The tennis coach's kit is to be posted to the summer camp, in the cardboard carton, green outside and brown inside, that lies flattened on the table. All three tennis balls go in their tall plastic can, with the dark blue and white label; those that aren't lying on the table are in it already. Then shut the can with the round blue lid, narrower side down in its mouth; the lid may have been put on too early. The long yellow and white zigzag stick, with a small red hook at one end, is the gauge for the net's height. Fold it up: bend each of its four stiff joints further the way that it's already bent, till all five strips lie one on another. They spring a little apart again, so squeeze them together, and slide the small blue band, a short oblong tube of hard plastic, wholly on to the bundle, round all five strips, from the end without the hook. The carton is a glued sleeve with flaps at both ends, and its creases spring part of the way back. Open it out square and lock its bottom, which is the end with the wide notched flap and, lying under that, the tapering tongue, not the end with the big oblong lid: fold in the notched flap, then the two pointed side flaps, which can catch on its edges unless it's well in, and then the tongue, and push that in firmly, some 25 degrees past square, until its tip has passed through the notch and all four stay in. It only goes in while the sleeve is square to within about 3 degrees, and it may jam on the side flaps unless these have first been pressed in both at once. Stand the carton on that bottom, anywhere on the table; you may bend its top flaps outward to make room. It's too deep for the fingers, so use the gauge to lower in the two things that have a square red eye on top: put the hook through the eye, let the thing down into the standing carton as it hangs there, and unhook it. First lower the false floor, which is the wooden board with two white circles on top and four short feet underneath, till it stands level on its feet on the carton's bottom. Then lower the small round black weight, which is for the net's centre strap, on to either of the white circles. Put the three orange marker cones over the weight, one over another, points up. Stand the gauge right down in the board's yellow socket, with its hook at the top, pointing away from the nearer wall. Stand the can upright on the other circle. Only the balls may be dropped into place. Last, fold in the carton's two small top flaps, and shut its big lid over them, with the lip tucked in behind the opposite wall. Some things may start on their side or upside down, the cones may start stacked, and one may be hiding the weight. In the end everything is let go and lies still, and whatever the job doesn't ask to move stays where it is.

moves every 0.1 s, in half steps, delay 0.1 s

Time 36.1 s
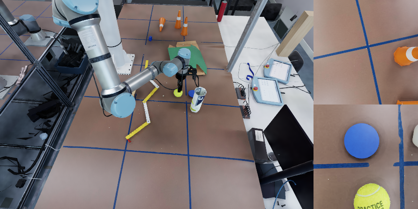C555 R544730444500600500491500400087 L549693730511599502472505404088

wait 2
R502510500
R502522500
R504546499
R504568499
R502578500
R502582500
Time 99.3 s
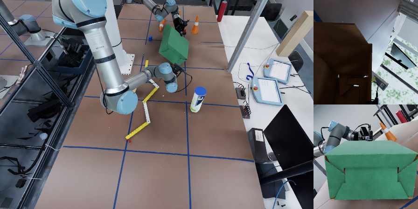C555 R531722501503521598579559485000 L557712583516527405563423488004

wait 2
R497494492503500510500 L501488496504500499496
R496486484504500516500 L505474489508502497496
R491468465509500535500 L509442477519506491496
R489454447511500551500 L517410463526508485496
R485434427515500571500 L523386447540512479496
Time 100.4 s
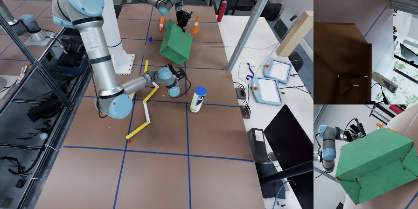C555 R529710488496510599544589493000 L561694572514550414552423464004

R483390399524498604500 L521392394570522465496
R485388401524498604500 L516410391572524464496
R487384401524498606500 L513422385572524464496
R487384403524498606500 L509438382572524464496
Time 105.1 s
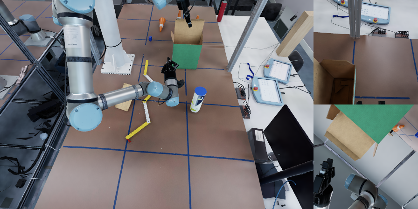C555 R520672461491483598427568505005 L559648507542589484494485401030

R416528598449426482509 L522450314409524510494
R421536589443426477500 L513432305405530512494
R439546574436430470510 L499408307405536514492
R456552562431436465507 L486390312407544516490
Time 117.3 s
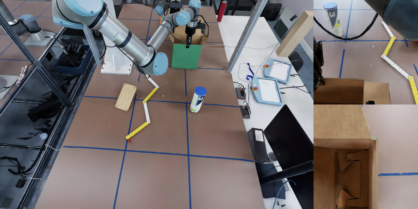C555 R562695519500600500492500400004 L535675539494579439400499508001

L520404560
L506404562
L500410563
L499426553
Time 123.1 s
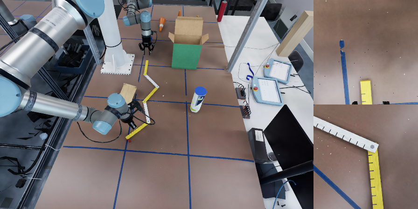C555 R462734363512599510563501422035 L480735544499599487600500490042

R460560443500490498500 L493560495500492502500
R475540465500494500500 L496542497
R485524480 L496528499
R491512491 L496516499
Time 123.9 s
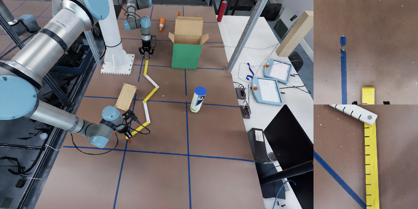C555 R457741356511599510566500425035 L479742543499599487600500494042

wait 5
R502510502 L500510500
R502520504 L498520498
R504530503 L498530498
R504536503 L498536496
R504536503 L497538494
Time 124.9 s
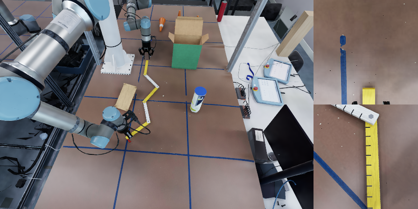C555 R457744356511599511566501425035 L479745543499599487600500494042

R504536501 L499538494
R504534501 L499534494
R504532501 L499532494
R502524502 L499524496
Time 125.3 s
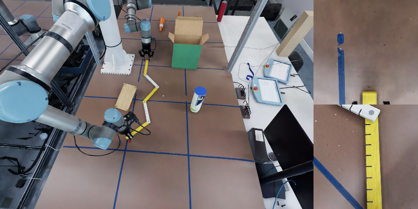C555 R457748357511599511566501425035 L479749542499599487600500494042

R502516502 L500516498
R500508500500500500464 L500510498500500500460
R500504500500500500464 L500504500500500500460
R500502500500500500464 L500502500500500500460
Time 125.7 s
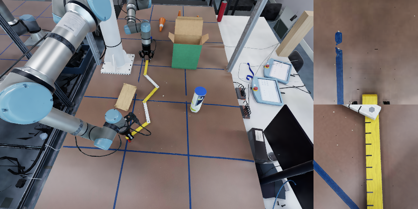C555 R458750357511599511566501425035 L479751542499599487600500494042

hold
R500500500500500500471 L500498500500500500466
R500500500500500500478 L500498500500500500478
R500500500500500500478 L500498500500500500478
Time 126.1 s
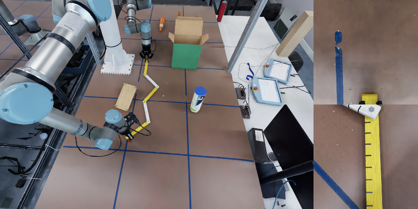C555 R458750357511599511566501425021 L479751542499599487600500494022

R517498508502498500478 L506492497500502500478
R532496516 L513484492502506500490
R550494532504496499490 L521474487502512500490
R564492544504494498490 L528466480502516500490
R572492557504494498490 L531464474502520500490
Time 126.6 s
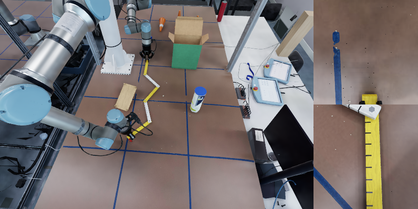C555 R461750359511599511567501425021 L480750541498599488600500491022

R577492567504496498490 L531464472502524498490
R576494575504496499490 L530466468504526498490
R577494583 L530468468504528498490
R574494591506498499490 L528470466504530499490
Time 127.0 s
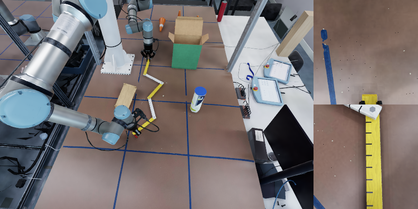C555 R470750367512598513568502427021 L484746538498599489598500481022

R571494598 L528472464504530499490
R568494606 L525478460502532500490
R565494613 L523482459502532500490
R562494619 L521488457500532500490
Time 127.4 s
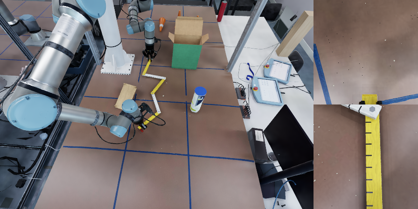C555 R479749378512598515568503427021 L487743534497600491595500469022

R557496626 L518492455500532500490
R552496634502496500490 L516494454500532500490
R546496639 L514496452500532500490
R541496646500494500490 L511496448500530500490
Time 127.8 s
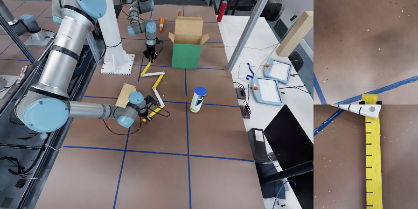C555 R486749393512598515569503427021 L489742528496600492590500456022

R536496653500494500490 L509496448500528500490
R530496657500492500490 L505496447500526500490
R526494658500490500490 L503496447500524500490
R521494661500486500490 L501496445500522500490
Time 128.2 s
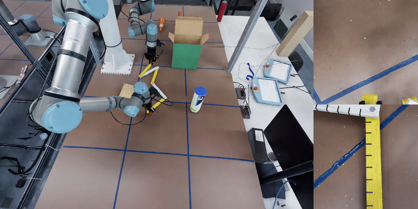C555 R490749411511598515571503429021 L489742522495600492584500446022

R515494661500484500490 L499496446500518500490
R511494662502478500490 L497496446500514500490
R505494663502474500490 L495496446500510500490
R501496661502466500490 L493496446498502500490
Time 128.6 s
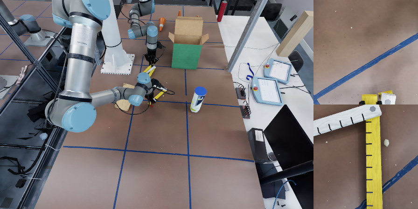C555 R492749430510598516576503435021 L489742516494600493580500440022

R499496662500460500490 L493498446498494500490
R495496650500452500490 L492498451498484500490
R494498640500446500490 L492500453500476500490
R491498618500440500490 L493500459500468500490
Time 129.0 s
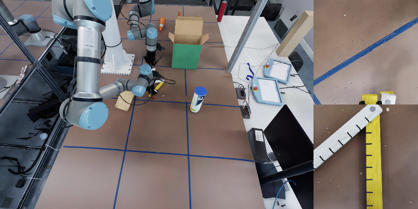C555 R492749449508598518586503448021 L488742510494600492582500443022

R491498602500438500490 L493500465500462500490
R490500582500436500490 L494500472500458500490
R491502568500436500490 L495500478500456500490
R491502554500436502490 L498500482500454500490
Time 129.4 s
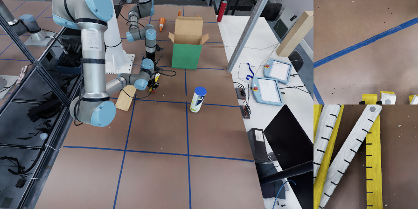C555 R491749460503598519596503472021 L487742506495600492590501457022

R493502543500436502490 L498500486500452500490
R494502529500452502490 L499500490500462498490
R498500516500466500490 L501500492500474498490
R499500506500482500490 L501500496500486498490
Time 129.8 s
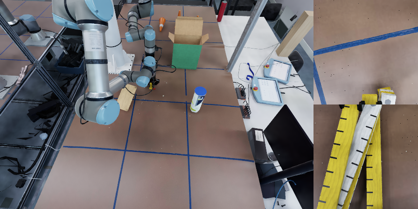C555 R491749465498598519600503495022 L487742505497600492596501473022

R497498506502490500490 L503498496500492498490
R497498504 L503496496
R497496504 L503496496
R497496504 L504496498
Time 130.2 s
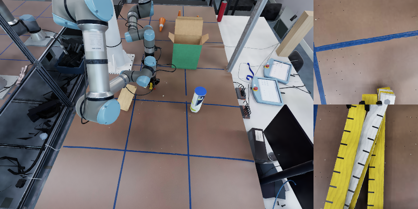C555 R491749465498598519600502499022 L487743505498600492597500476022

R497496504 L504496498
R497496504 L504496498
R497496504 L504496498
R497496504 L504496498
R497496504 L504496498
R497496504 L504496498
R497496504500498502514 L504496498
R497496504500498502507 L504496498
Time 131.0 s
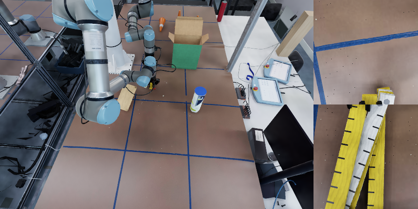C555 R491749465498598519600502499022 L487742505498600492597500477022

R499482504500498502511 L504496498
R498466502502498502511 L504496498
R499448508502500500519 L504496498
R499436508502504500509 L502498498
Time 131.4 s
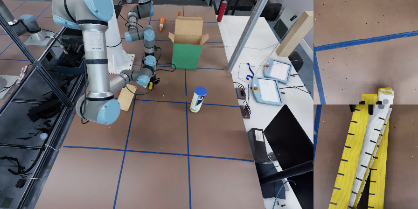C555 R490747466497598519600503500031 L487742505498600492597500477022

R494446529510520497532 L502498498
R491460552517534494529
R487476568521546491540
R483488583525550491539
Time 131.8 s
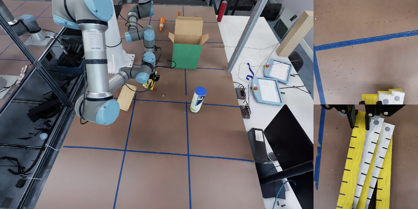C555 R490741470500597523600502491048 L487742504498600491597500477022

R483494575523546493539
R486498562519538493525
R489508542514526496520
R493520523508516499509
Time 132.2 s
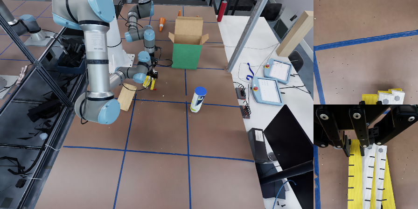C555 R488740479509595532596500473083 L487742504498600491597500477022

R495536511504508499500
R499546506
R500554502
R500558500
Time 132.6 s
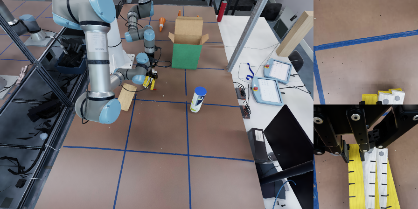C555 R488745481510594533595500470087 L487742504498600491597500477022

R500554500
R500548500
R488532502500500500495
R476520503500500500495
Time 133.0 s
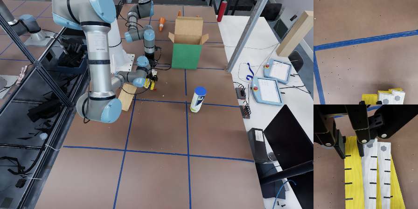C555 R488751481510594533595500470087 L487742504498600491597500477022

R470508504500500500487
R464506505500500500486
R500500500500500500487
R500500500500500500491
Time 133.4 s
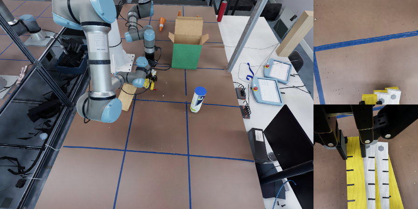C555 R487750482511593534595500469080 L487742505498600492597500477022

R500500498500500500494
R499496490 L499498496
R508494485
R508494487
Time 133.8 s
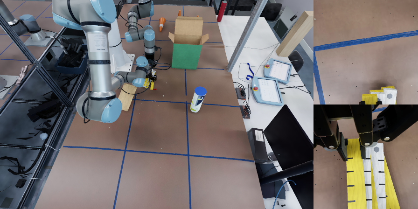C555 R487750482511593534595500469074 L487742504498600491597500477022

R509494489
R507496491
R505496493
R503496496
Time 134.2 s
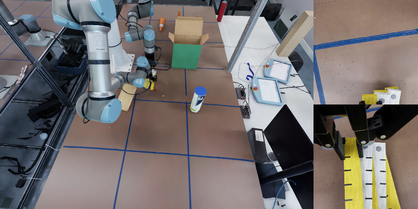C555 R488749481511593534595500469074 L487742504498600491597500477022

R502498498
R502498498
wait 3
R502500500500494500508
R504500499498486502508
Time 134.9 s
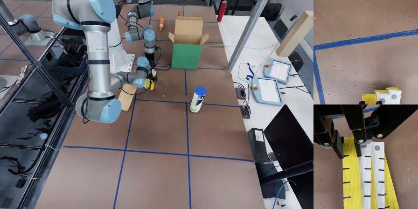C555 R488749480511593534595500470074 L487742504498600491597500477022

R506498499498482502514
R508500499498478502514
R506500497498482502510
R504502499498488502505
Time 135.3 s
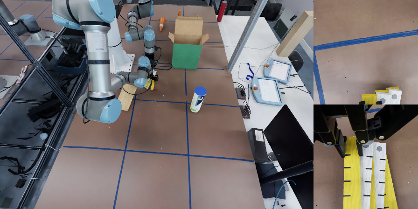C555 R489748480508594534597500477084 L487742504498600491597500477022

R502502500498494500500
hold
hold
hold
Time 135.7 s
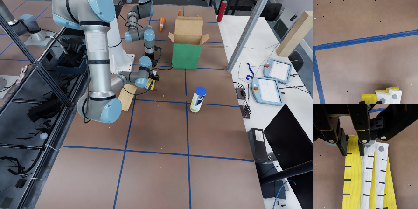C555 R490748480507594534598500480087 L487742504498600491597500477022

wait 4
R496510501
R498516500
R496522501
R494524501
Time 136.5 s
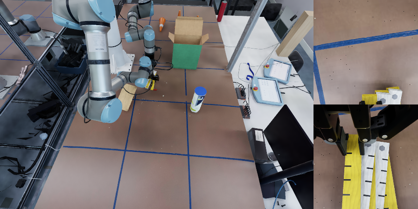C555 R489750480507594533598500480087 L487742504498600491597500477022

R490516501500500500485
R486508504500500500485
R482500504500502500474
R480494505500502500474
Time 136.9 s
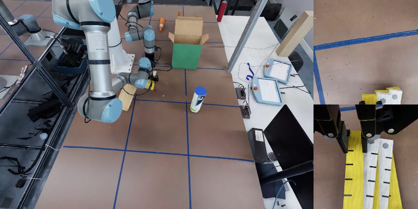C555 R488752480507594533598500480081 L487742504498600491597500477022

R478490503502504500469
R476488505502504502478
R476488505502504502472
R476488505502502502478
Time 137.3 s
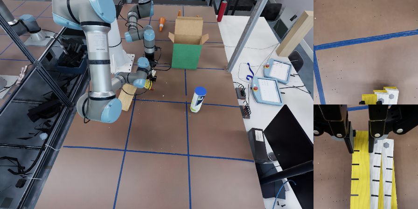C555 R486751481507594533598500478057 L487742504498600491597500477022

R476488505500502500472
R478488505500502500479
R482490502500502500483
R488492502500502500490
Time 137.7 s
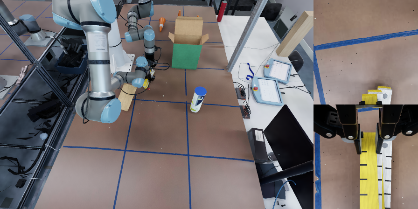C555 R483750481508594533597500477035 L487742504498600491597500477022

R492494501500502500464
R496494501500500500470
R496496501500500500470
R498496500502500500470
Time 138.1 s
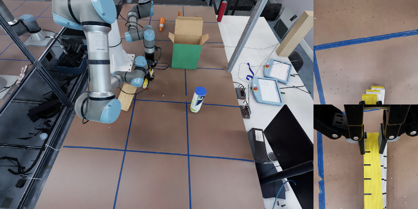C555 R482750481508594533597500477023 L487742504498600491597500477022

R500498500500500500476
R500498500502500500477
R500498500500500500477
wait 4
L500500502500500500514
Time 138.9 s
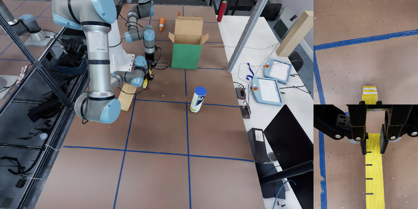C555 R482749481508594533597500477023 L487742504498600491597500477022

L500500502500500500514
L504490512500500500515
L505480524500500500515
L513458553500500500516
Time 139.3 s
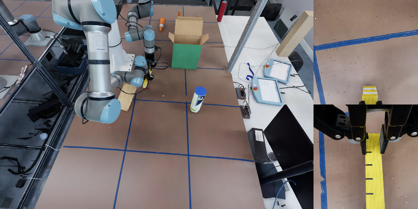C555 R482749481508594533597500477023 L487742505498600491597500477035

L518440578
L520440610505520495500
L521446634511538489500
R502486500504498499490 L518464655520560481500
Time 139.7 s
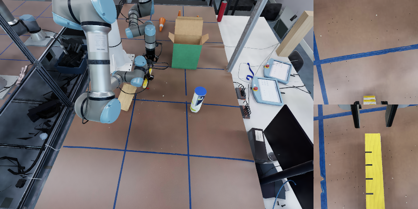C555 R482749481508594533597500477023 L489735515498600493596499473037

R502470500506494499490 L518480669525576475500
R502438504510486501490 L517492677528588470506
R501410508514480500490 L511500680532594470506
R504402528518476502490 L509502680532598468507
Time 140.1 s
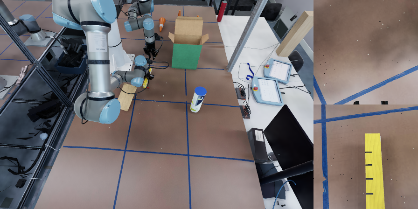C555 R482745482506593536598501480023 L492733536509600502583494444037

R508402547520472501490 L507504681534598467507
R516414589524468501490 L501504679534598467506
R522424626526466501490 L497504678534598467500
R529430664530460500490 L489504679529596460500
